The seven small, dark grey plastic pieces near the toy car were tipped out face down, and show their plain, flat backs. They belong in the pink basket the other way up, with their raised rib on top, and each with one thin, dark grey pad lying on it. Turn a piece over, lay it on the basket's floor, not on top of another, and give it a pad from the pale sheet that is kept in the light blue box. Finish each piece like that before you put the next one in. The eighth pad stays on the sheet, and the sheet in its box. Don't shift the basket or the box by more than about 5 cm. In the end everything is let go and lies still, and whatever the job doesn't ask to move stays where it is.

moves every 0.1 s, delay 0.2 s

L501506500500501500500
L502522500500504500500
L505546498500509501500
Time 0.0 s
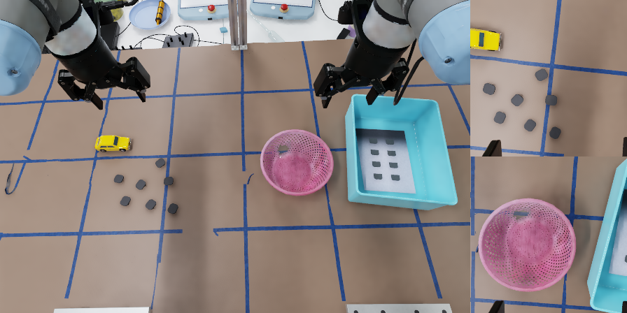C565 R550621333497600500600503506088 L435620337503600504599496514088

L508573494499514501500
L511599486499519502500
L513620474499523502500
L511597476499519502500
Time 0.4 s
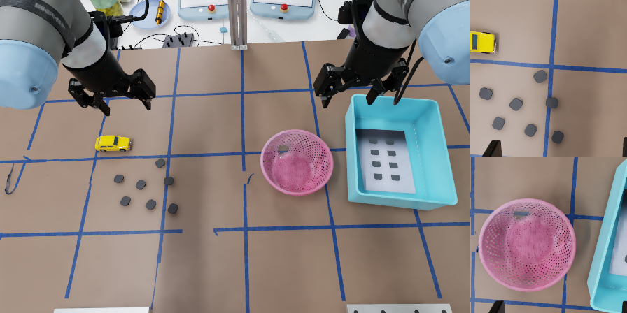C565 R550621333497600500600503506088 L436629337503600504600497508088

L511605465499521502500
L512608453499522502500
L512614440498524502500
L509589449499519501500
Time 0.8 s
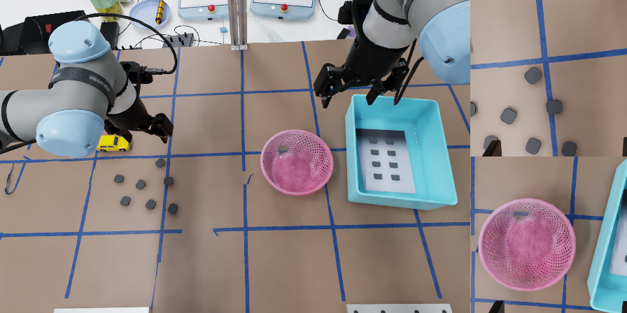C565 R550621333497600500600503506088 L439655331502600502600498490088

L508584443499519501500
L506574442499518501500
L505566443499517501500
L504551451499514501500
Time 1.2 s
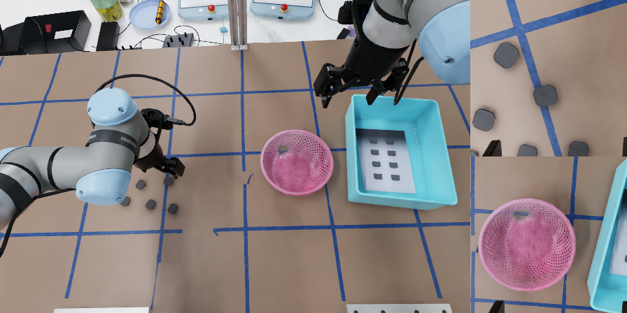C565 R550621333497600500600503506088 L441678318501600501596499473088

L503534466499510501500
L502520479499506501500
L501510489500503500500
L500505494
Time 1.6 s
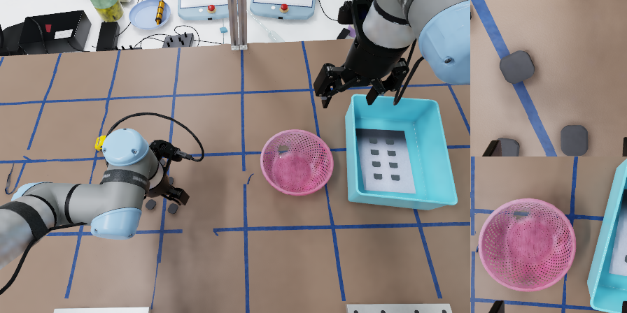C565 R550621333497600500600503506088 L442692307500600500592500462088

L500503497
L500501498
hold
hold
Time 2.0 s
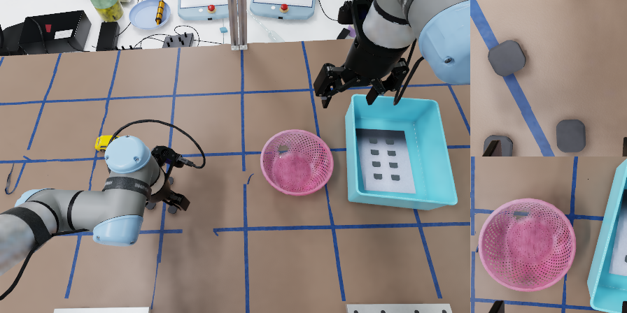C565 R550621333497600500600503506088 L442693304500600500592500460088

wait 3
R496504499 L501501499500500500491
R492507497 L502503498500500500491
R488511496 L503504496500499500480
R485514495 L503505495500499500480
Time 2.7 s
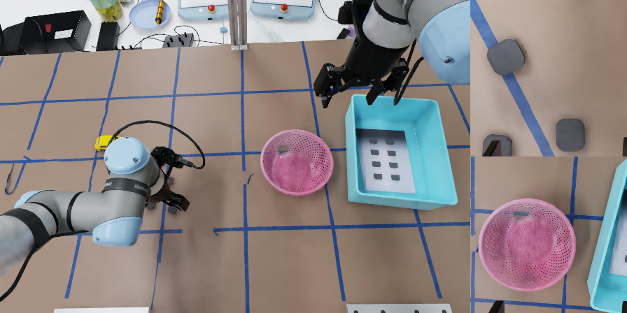C565 R550621333497600500600503506088 L442693304500600500592500460088

R483515494500500500494 L504506494499499500478
R482516494500501500494 L504506494499499500480
R482516494500501499491 L503506495499499500481
R482516494 L503506495500499500482
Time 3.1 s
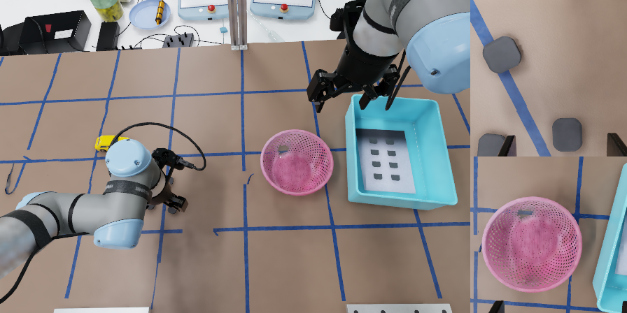C565 R546624332497600500600503506088 L443694303500600500592500461069

R482516494500501499491 L502506496500499501485
R483516494500501499494 L502506497500499501486
R483516494500501500493 L501505498500499501491
R483516494500501500494 L501505498500499500492
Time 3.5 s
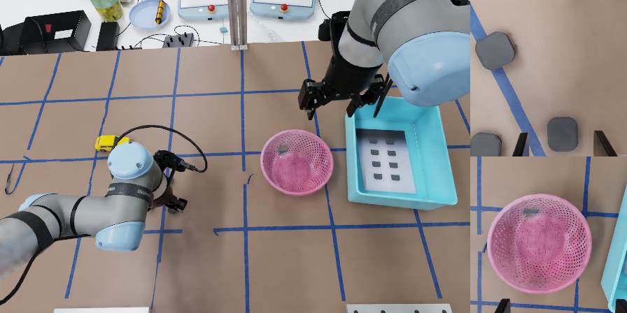C565 R542628331498600500600502505080 L444695302500600500592500461051

R482516494500501500493 L501505499
R482516494500500499494 L501505499
R482516494500500499492 L501505499
R482516494500500499493 L500505499
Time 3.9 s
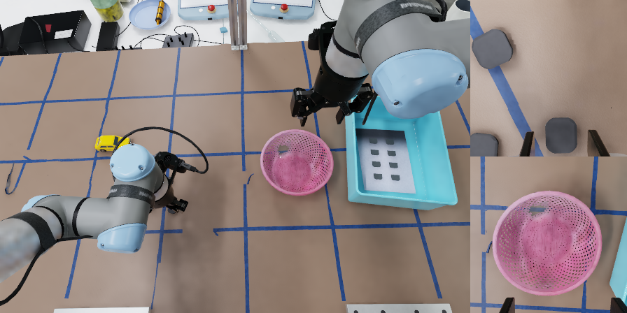C565 R538631329498600500600502504074 L444696302500600500592500462043

R482517494500501499492 L500505499
R482517494500501500494 L500505499
R483516495500501500493 L500505499
R483516495500501500494 L500505500
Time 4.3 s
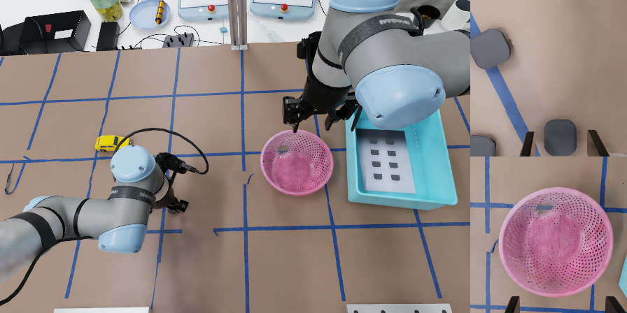C565 R534635328499600500600501504067 L444697302500600501593500462043

R484515495500501500493 L500505500
R485514495500501499495 L500505500
R486513495500500499494 L500505500
R487512495 L500505499
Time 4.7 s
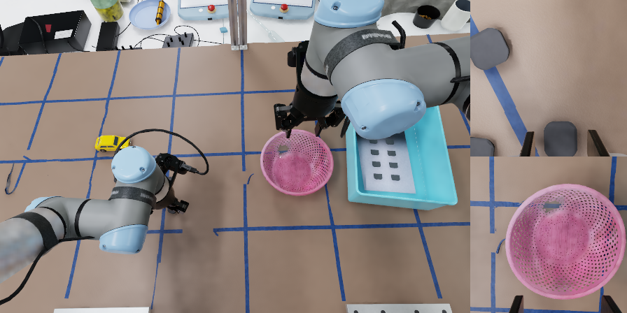C565 R530639327499600500600501503062 L444698302500600501593500462043

R488511496500500500495 L500505499
R488511496 L500505499
R489510496500501500495 L500504499499500500460
R490510496 L500503500499500500460
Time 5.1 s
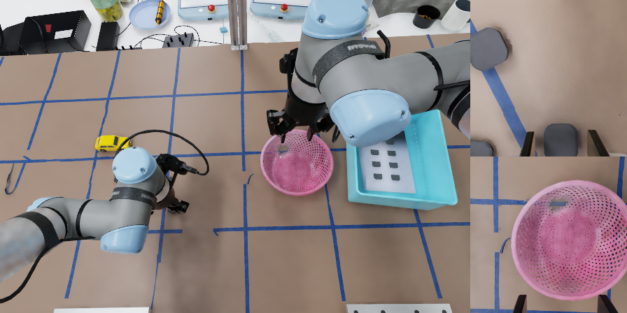C565 R527641326499600500600501503057 L444699302500600501593500462043

R491509497 L500502500499500500460
R491508497
R492507498 L500501500500500500471
R493507498 L500501500500500500475
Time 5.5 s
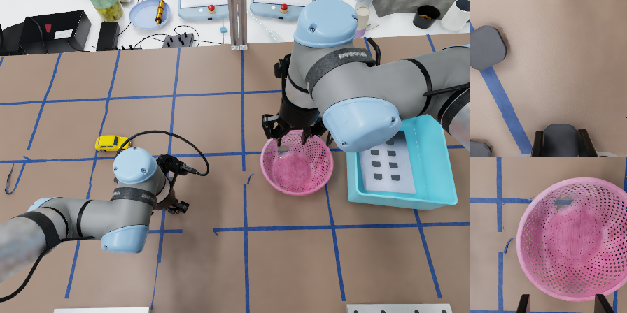C565 R524644325499600500600501502053 L444700302500600500593500462027

R493506498 L500495500500500500475
R494506498 L500489500500500500475
R494506498 L502483500
R495505498 L503478502
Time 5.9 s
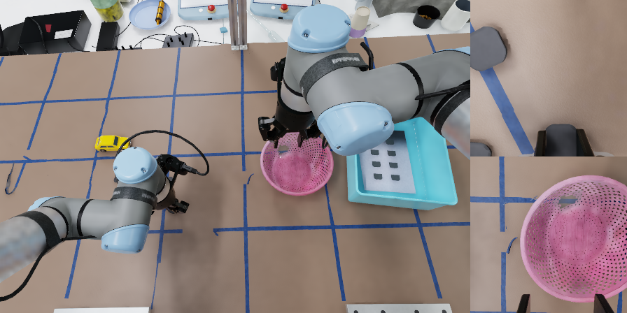C565 R522645324499600500600501502053 L444700302500600500593500462025

R495505498 L506477502
R495505498 L507477503
R496505498 L509477503502500500490
R496504498 L510477504503500499490
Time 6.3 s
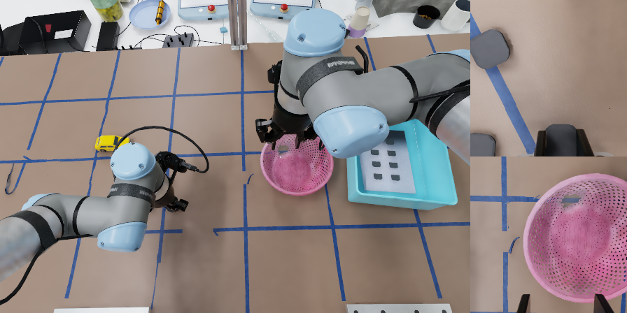C565 R521646324499600500600501502053 L445696302500600500593500462025

R496504499 L511477504505500498490
R496503499 L511477504507500497490
R497503499500500499495 L512477505510500496490
R497503499500500499495 L512478505512501495490
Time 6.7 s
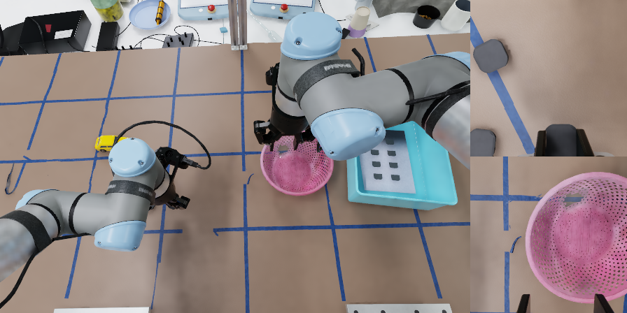C565 R520647324499600500600501502053 L447690303501600502593500462025

R497503499500500499495 L512478504514501494490
R497503499 L513478504515501493490
R497503499 L513478504516501492490
R497503499 L513478505517501492490
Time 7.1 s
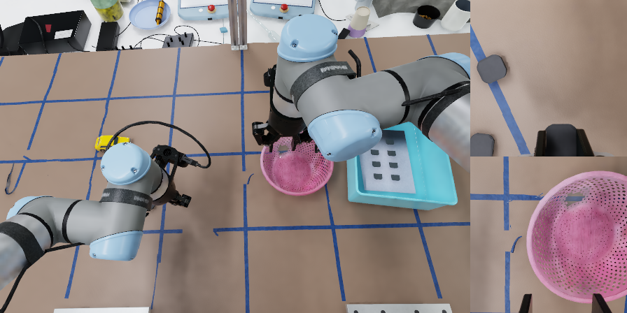C565 R520648323500600500600500502048 L450685304505599511592499462025

R497503499 L512478505517501492490
R497504499 L512478505517501492490
R497504499 L512478505518501492490
R497504499 L512479505517501492490
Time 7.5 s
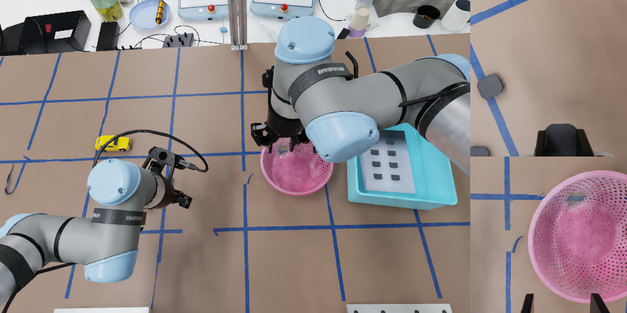C565 R519648323500600500600500502047 L453680305512596524592498461025

R498503499 L509484503514501494490
R498503499 L509484503513501494490
R498502499 L508485503512501495490
R498502499 L508486502511501495490
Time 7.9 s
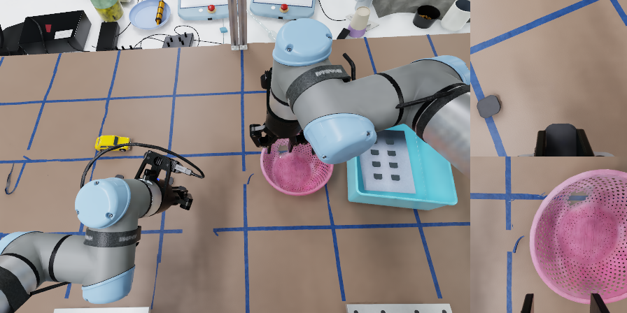C565 R518649323500600500600500502047 L456675307518591537592498460025

R498502499 L508486502511501495490
R499501500 L507487502510501495490
L507488502510501496490
L506489502509501496490
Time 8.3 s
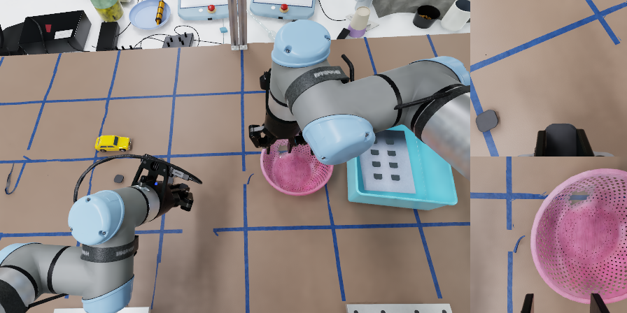C565 R518649323500600500600500502047 L457671307522586545591498459025

L506490502508501496490
L505490502507500497490
L505491501507500497490
L504492501506500497490
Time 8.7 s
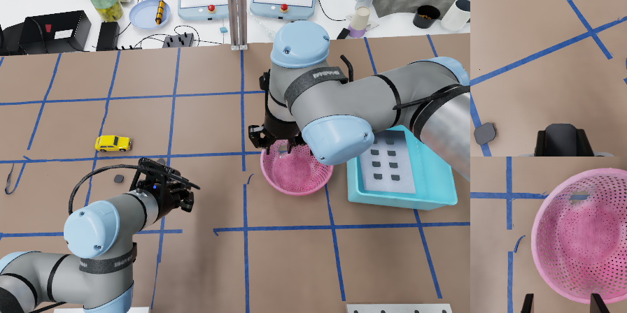C565 R518650323500600500600500502047 L459669308526582551591498458025

L504493501506500497490
L504494501505500497490
L503495501504500498490
L503496500504500498490
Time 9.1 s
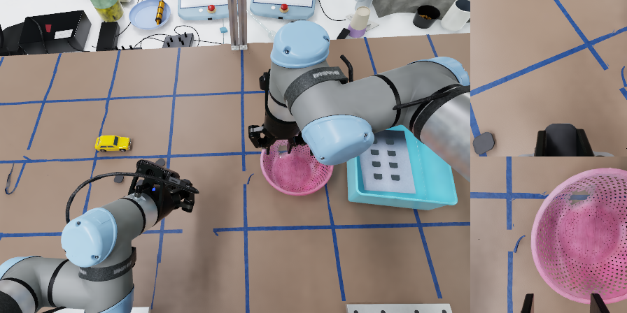C565 R518650323500600500600500502047 L460667308528578556591498458025

L502496500503500498490
L502496500503500499490
L502496500503500499490
L502497500503500499490
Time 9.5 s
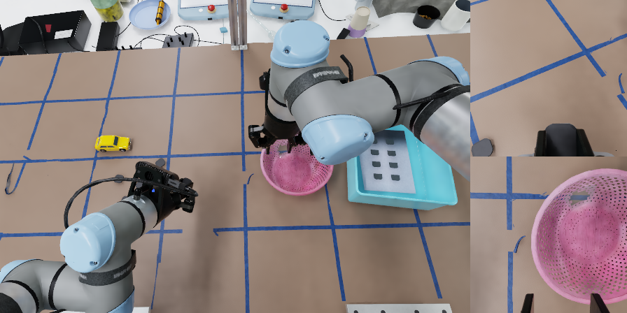C565 R518649323500600500600500502047 L461665309529576558590498458025

L503497500503500498490
L503497500503500498490
L503497500503500498490
L502497500503500498490
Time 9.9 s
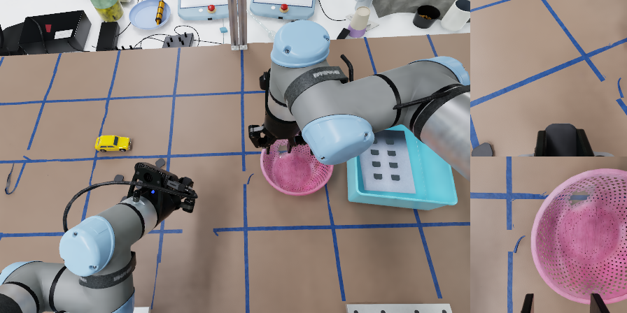C565 R518649323500600500600500502047 L461664309530574560590498457025

L502497500503500499490
L502496500503500499490
L502497500
L502498500
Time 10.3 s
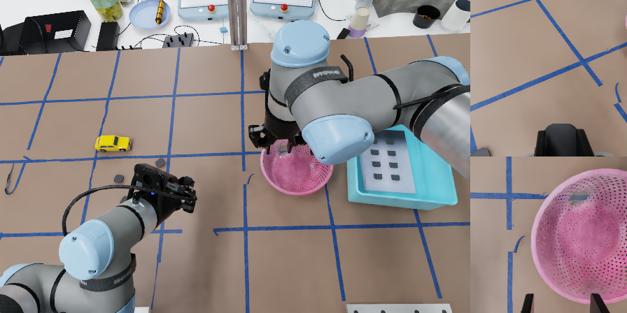C565 R518649323500600500600500502047 L462664309531572562590498457025

L502499499
hold
hold
hold
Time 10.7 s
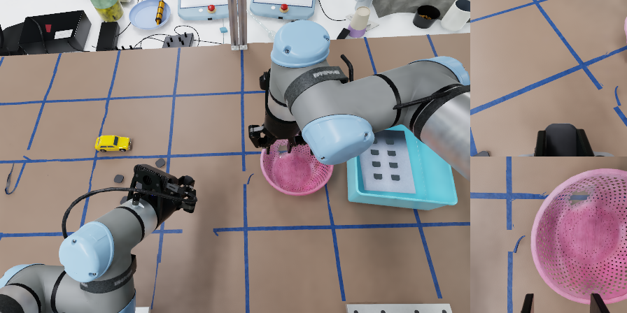C565 R518649323500600500600500502047 L462663309531571563590498457025

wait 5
R496502501497497506500 L503495502504501498490
R492504503494494511500 L507490503509501496490
R490505503490491517500 L511486504512501494490
R490505504487488521500 L514484505515501493490
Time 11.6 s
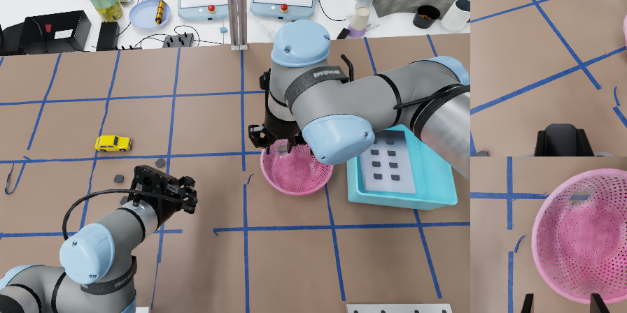C565 R518649323499600499600501503047 L463663309532570564590498457025

R490505504486487523500 L517483505516501492490
R491504504485486524500 L519484504517502492490
R491503504485485525500 L521485504517502492490
R491503504484485526500 L522487503517502492490
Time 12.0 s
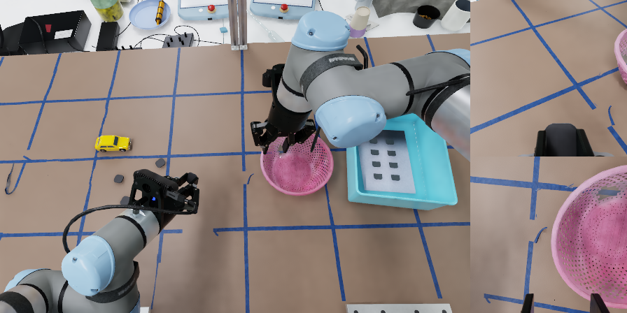C565 R515651323484598489598517511047 L466659310536561571590498456025

R491502504484485526500 L523489503517501492490
R491502503484485526500 L523490503517501491490
R492502503484486526500 L524492503517501491490
R492502503485486526500 L524494503518501491490
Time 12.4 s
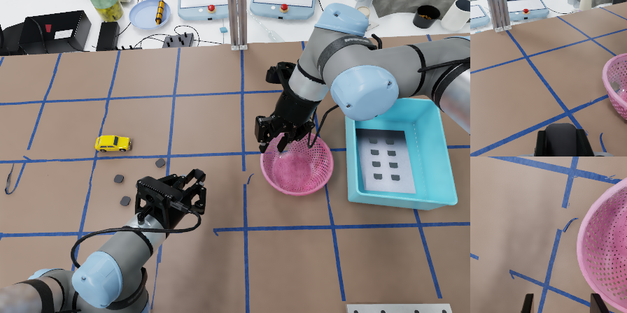C565 R513651324466590473590539519047 L471656311541547578589498455025

R492502503485486526500 L524495503518501492490
R492502503485486526500 L524497503518501492490
R492502503484485526500 L524498503518501492490
R492502503484485526500 L525498502517501492490
